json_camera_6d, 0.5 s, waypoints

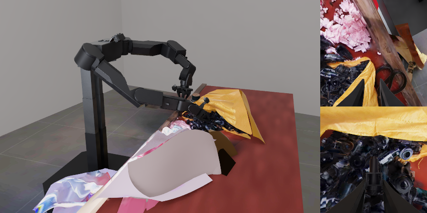R 299 77 2012, 74 48 47, 35 33 -88, 26. L 148 -38 2114, -13 96 23, -65 -26 71, 24. Camera 819, 0 -94 -34
{"right": {"position": [0.299, 0.077, 2.012], "rotation": [0.581, -0.810, -0.080, 0.345, 0.333, -0.877], "gripper": 0.026}, "left": {"position": [0.148, -0.038, 2.114], "rotation": [-0.745, 0.059, -0.665, -0.655, -0.257, 0.711], "gripper": 0.024}}

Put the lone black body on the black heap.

{"right": {"position": [0.302, 0.074, 2.022], "rotation": [0.577, -0.814, -0.070, 0.359, 0.330, -0.873], "gripper": 0.045}, "left": {"position": [0.148, -0.038, 2.114], "rotation": [-0.745, 0.058, -0.665, -0.655, -0.257, 0.711], "gripper": 0.025}}
